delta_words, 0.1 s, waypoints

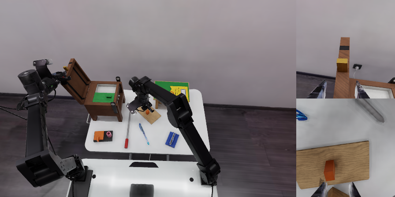R -46 921 576, -4 100 8, -59 -8 80, 25. L -416 614 574, 10 34 93, 98 -20 -4, 34. Camera 1007, -2 82 57, 100 2 0

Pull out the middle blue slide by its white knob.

R left 50 up 30 tipnear 11 cw 11 tipleft 32 close 1 L down 1 tipaway 0 open 1
